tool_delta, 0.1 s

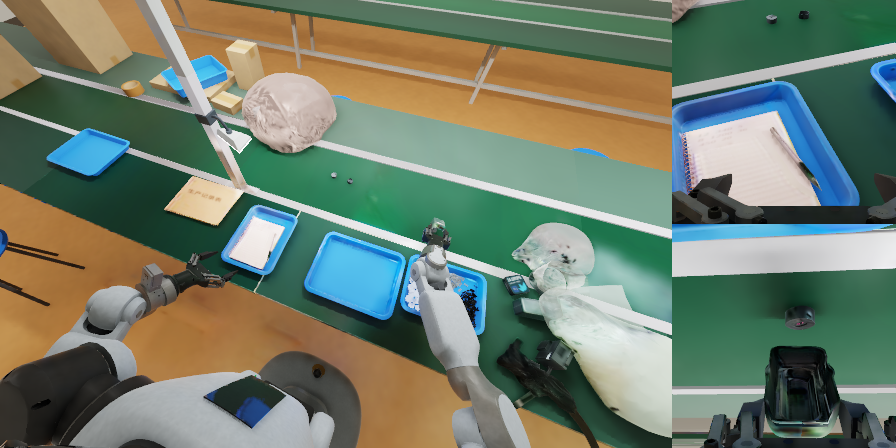R 380 831 475, 39 47 79, -90 0 45, 51. L -364 748 311, 49 58 65, 78 3 -62, 102. Camera 922, -1 86 51, 100 2 0

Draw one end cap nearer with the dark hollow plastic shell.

R498528502500500500474
